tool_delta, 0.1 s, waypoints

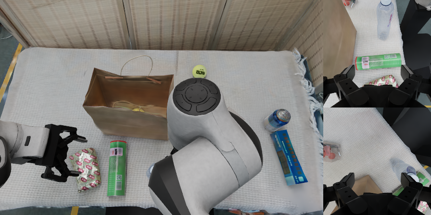R 69 613 128, 5 100 -4, -67 1 -74, 85. L -230 646 119, 53 85 -1, -5 2 -100, 85. Camera 906, 1 92 39, 100 -1 0

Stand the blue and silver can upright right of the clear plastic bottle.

R515440508499505500501 L487493448500469495500
